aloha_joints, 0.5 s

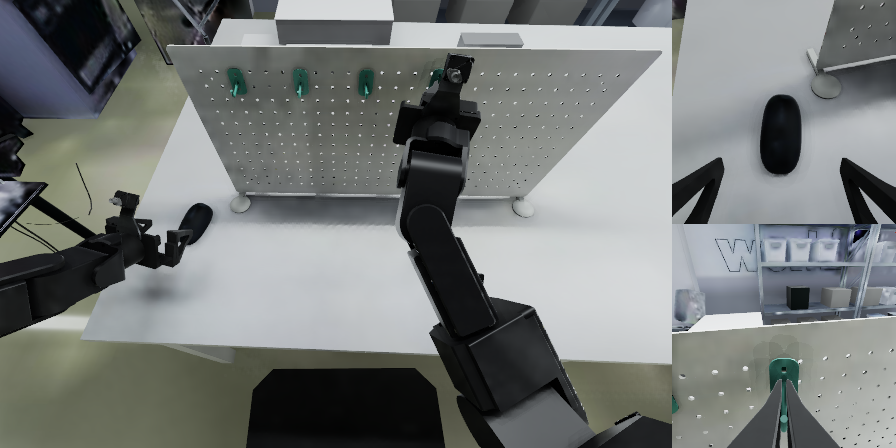R joints -13 -2 26 -103 15 -36 31, 613 -128 337, 98 -22 1, -22 -98 -1, 3. L joints 26 -63 -74 87 71 12 4, 519 373 84, 75 -22 -62, -27 -96 0, 93. Torso joints 23. Base. Camera 216 24 622, 50 0 -86, -1 -100 0
[0.458, -1.100, -1.288, 1.522, 1.233, 0.201, 0.072, 0.93, -0.218, -0.033, 0.450, -1.799, 0.262, -0.627, 0.536, 0.03, 0.023, 0.000, 0.000, 0.000]

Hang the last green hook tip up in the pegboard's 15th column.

[0.457, -1.037, -1.287, 1.428, 1.218, 0.147, 0.085, 0.94, -0.234, -0.031, 0.454, -1.759, 0.261, -0.637, 0.521, 0.00, 0.023, 0.000, 0.000, -0.001]
